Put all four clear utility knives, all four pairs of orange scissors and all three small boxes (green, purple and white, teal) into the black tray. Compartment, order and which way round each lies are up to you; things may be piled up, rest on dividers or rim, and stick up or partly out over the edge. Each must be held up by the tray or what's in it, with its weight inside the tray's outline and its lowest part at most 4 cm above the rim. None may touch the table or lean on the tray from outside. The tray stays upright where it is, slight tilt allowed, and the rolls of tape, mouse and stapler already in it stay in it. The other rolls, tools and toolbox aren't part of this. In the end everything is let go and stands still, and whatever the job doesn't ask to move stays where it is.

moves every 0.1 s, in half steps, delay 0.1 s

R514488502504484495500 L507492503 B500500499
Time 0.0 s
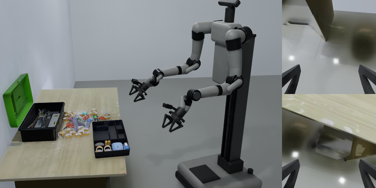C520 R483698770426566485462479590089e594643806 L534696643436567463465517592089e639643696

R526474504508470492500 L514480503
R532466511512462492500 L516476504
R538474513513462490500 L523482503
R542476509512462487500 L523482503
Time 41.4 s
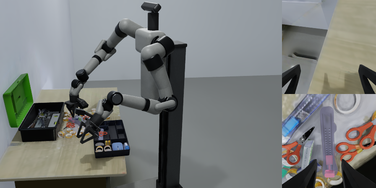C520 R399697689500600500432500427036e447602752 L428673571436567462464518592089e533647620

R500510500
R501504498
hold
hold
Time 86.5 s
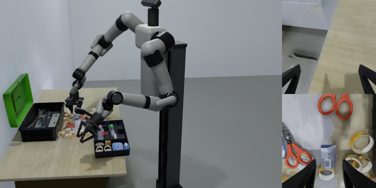C520 R396698703499600500401499513039e442592746 L428672570435566462464518592089e534641621

R504502500
R504502500
R504502500
R504502500
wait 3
R502522505501504498500
R502540512
R504546510
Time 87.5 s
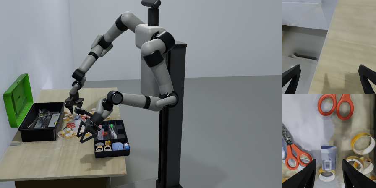C520 R396700704500600500401500514039e442593745 L428672570435566462464518592089e534641621

R504538502
R498524495
R498516495
R499508497499500502461
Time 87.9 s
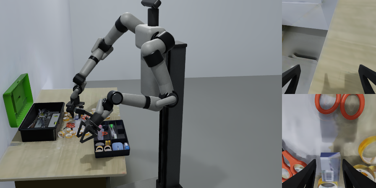C520 R397707704501600500401501514039e443597744 L428672570435566462464518592089e534641621

R496504498499500502461
R496502500499500502474
R497502501501500503474
R497502501502502501474
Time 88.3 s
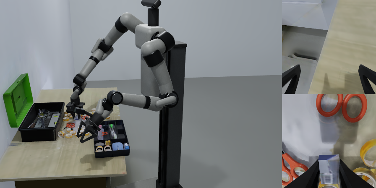C520 R397708704501600500401501514027e443597744 L428672570435566462464518592089e534641621

R497484501
R498468499
R498446499
R491430507
R491424511
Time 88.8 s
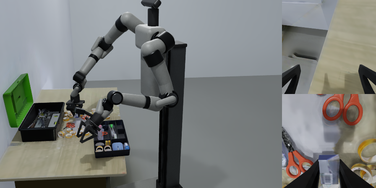C520 R397699702501600499401501514027e443593746 L428672570435566462464518592089e534641621

R494424508
R498454506
R500482506
R505498504
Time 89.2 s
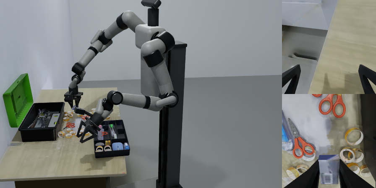C520 R395689703498600499401499514027e442586749 L428672570435566462464518592089e534641621

R508502506
R507502505
R507502505
R506500502
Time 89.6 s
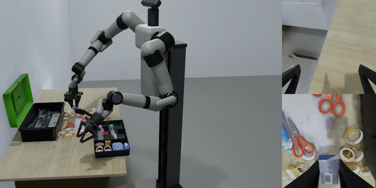C520 R396689703499600499401499514027e442586749 L428672570435566462464518592089e534641621

hold
hold
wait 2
R516502487500484500490
R532502474500468500490
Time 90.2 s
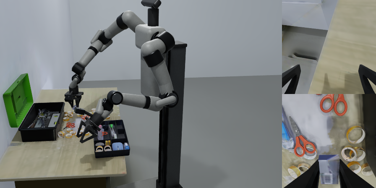C520 R398690703501600500401501512027e442585749 L428672570435566462464518592089e534641621

R540500465497460501490
R529492460497460503490
R528492464498460504490
R530496463498460504490
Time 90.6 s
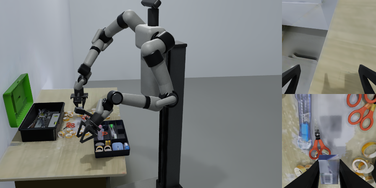C520 R407690698501600501401501485027e443583749 L428672570435566462464518592089e534641621

R535496458497460503490
R535496458497460501490
R536494454497458501490
R535494452497458503490
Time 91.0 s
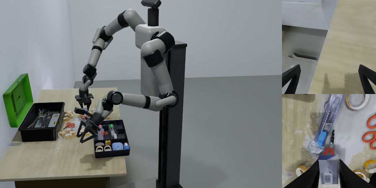C520 R415691693501600501407502462027e442581748 L428672570435566462464518592089e534641621

R534496454497458503490
R536496454497458501490
R537494452497458501490
R537494452497458503490
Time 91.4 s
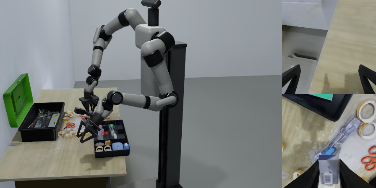C520 R424690686501600501424502435027e441579745 L428672570435566462464518592089e534641621

R537496452497458503490
R539496453497458501490
R539496453497456501490
R539496453497456501490
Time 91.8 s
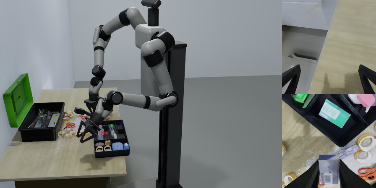C520 R431690679500600501442501419027e440578741 L428672570435566462464518592089e534641621

R541500454497458501490
R541502454497458501490
R530520463497458501490
R518532473497462501490e495526474
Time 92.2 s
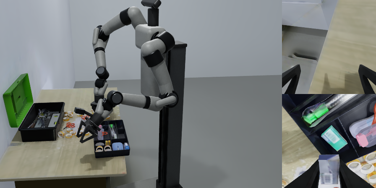C520 R441691671501600500471500404027e438579735 L428672570435566462464518592089e534641621

R503528486499476502490
R507528494500486500490
R501526492499490502490
R499526491497492501490
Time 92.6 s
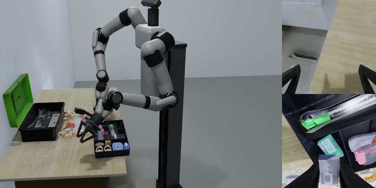C520 R441697670500600501482501402027e438582732 L428672570435566462464518592089e534641621

R501522492498492499490
R499518491497494501490
R499516491
R500516489
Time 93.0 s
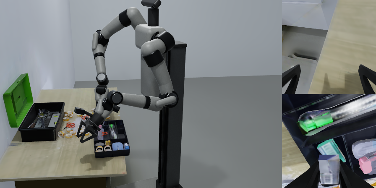C520 R441700670500600501484501401027e438584731 L428672570435566462464518592089e534641621

R499518493
R497514490
R497508490497496501514
R497502490497496501511
